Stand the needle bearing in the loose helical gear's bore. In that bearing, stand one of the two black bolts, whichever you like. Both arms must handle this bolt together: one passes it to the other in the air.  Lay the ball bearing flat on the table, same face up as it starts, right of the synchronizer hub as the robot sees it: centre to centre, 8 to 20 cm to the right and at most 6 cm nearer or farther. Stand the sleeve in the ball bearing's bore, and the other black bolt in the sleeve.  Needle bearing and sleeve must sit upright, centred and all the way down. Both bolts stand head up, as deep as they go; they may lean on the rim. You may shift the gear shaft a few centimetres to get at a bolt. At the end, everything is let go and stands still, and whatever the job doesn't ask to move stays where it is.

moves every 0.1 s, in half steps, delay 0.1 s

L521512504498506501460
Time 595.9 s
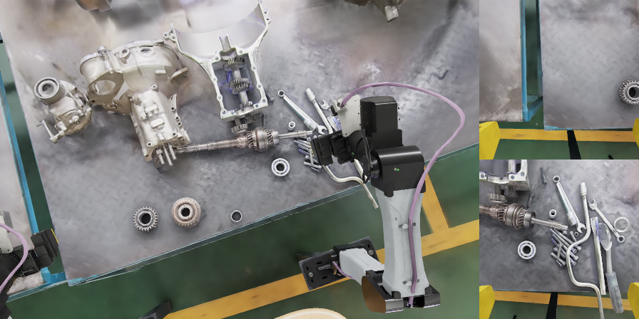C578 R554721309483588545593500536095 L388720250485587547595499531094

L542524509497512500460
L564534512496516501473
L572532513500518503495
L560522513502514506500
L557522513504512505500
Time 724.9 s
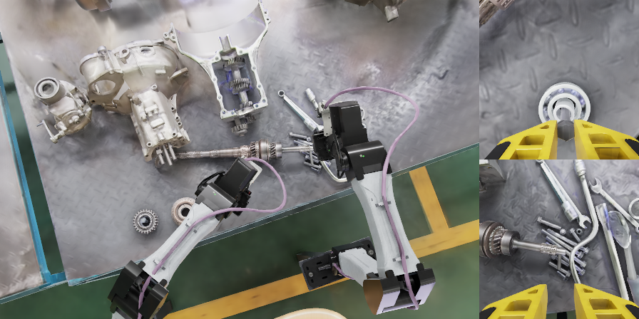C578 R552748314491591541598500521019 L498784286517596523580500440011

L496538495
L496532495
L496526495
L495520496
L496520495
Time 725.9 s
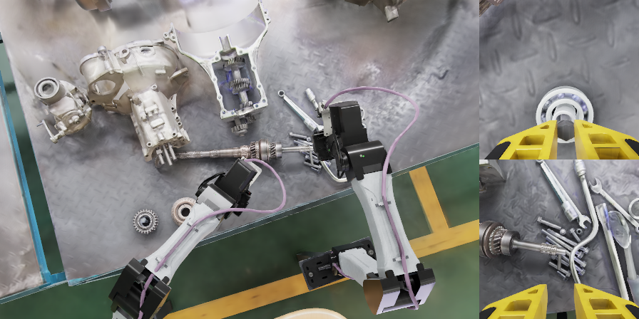C578 R552748314491591541598500521019 L498787286518596523580500440011

L495514494
L494514492
L494514492
L494514492
L494514492
L494514492
L494514492
L494504492
L493492490
L493492490
L493492490
L493492490
L493492490
L493494490
L494492492
L494492495
L495492496
L499492498
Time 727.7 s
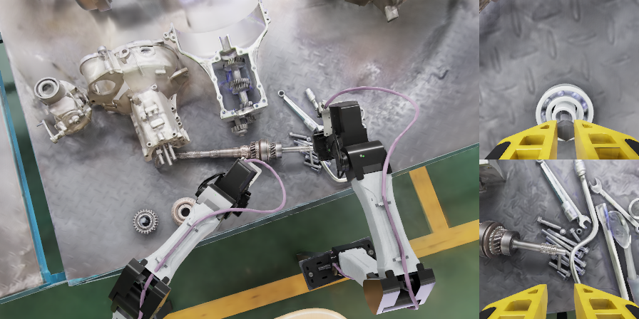C578 R552748314491591541598500521019 L498787285517596522580500440011

L501492502
L502492503
L504492505
L504492505
L504492505
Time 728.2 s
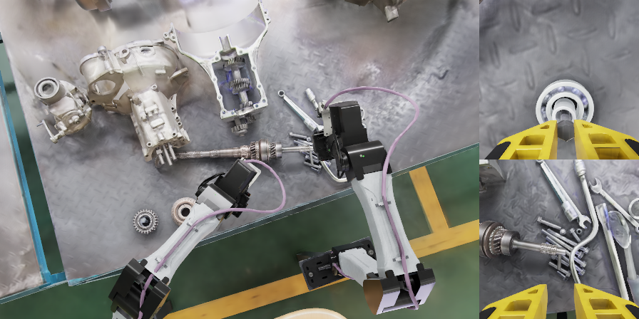C578 R552748314491591541598500521019 L497787285516596521580500440011

L504494505
L502494503
L502494503
L502494503
L502494503
L502494503
L502494503
L502494503
L502494503
L502496503
L502496503
L502498503
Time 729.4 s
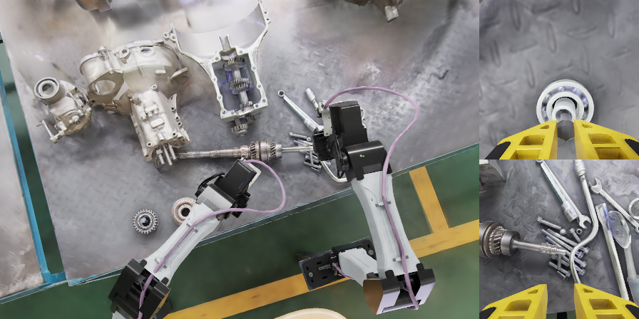C578 R552748314491591541598500521019 L497787284516596521580500440011

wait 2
L504500505
L506502505
L506504505
L508504507
L506504508
L506504508
L506504508
L505506506
L504508505
L501512502
L501512502
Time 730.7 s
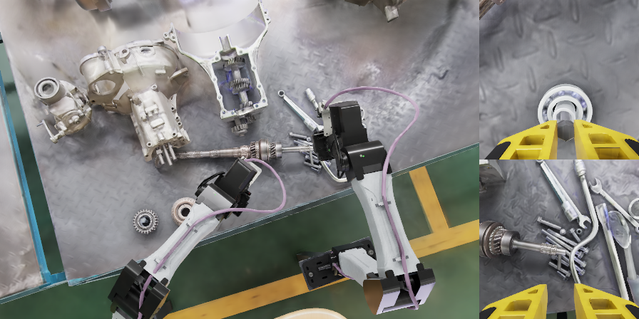C578 R552748314491591541598500521019 L498786285517596523580500440011

L500512500
L498512501
L499514498
L499514498
L499508498
hold
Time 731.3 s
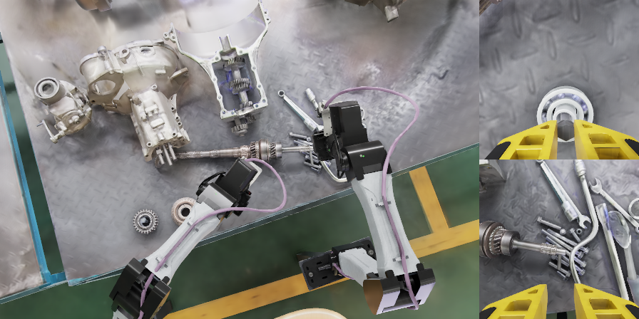C578 R552748314491591541598500521019 L498787286517596522580500440011

hold
hold
L500498500500500500520
L499498498500500500520
L499498498500500500516
hold
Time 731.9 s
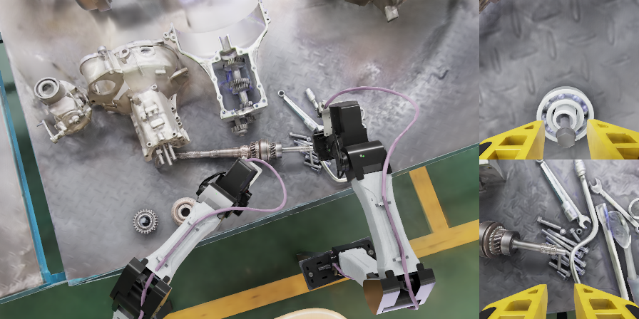C578 R552748314491591541598500521019 L498787286517596522580500440029

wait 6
L499476498
L499452498
L496420495
L495396494
L488384484
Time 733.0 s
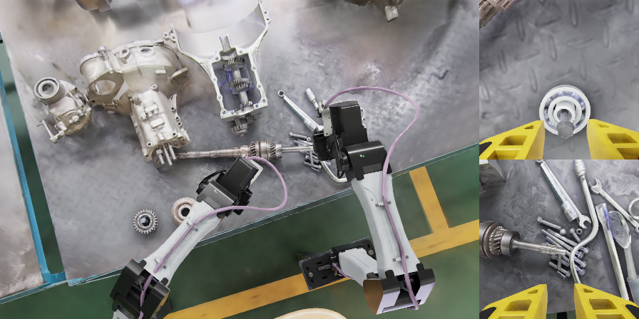C578 R552748314491591541598500521019 L498782286517596522580500440029

L483374478
L483402478
L486436481
L484470482
L488484487
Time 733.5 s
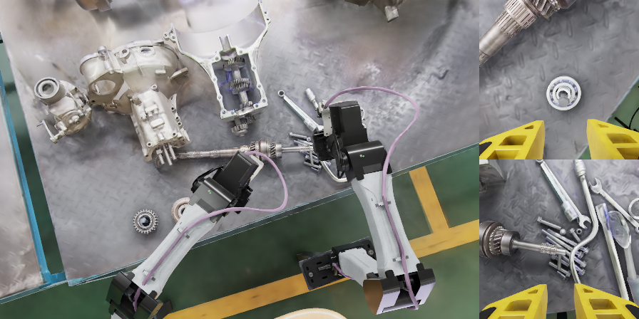C578 R552748314491591541598500521019 L498767285517596523580500440029

L493484490
L495482494
L498482497
L499482498
L500482500
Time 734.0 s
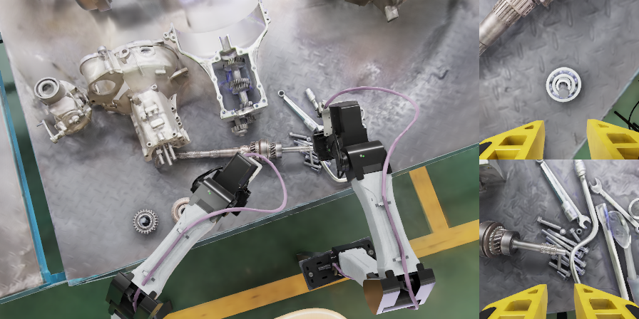C578 R552748314491591541598500521019 L496767284516597521580500440029

L501488502
L501494502
hold
hold
hold
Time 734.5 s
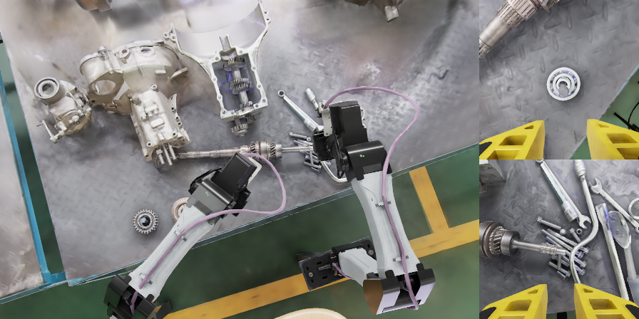C578 R552748314491591541598500521019 L496765284516596522580500440029

hold
hold
hold
hold
hold
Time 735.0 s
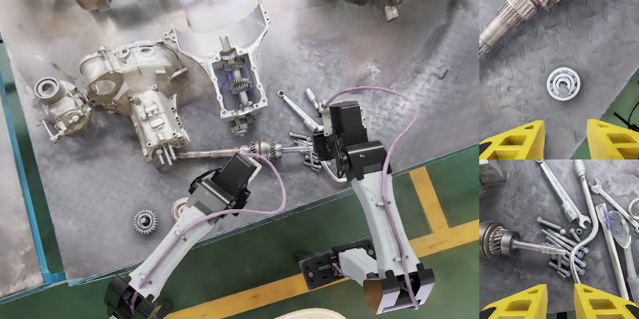C578 R552748314491591541598500521019 L496765284516596522580500440029

hold
hold
hold
hold
hold
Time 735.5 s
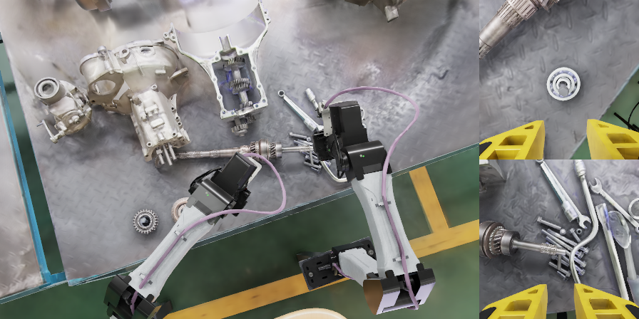C578 R552748314491591541598500521019 L496765284516596522580500440029

done
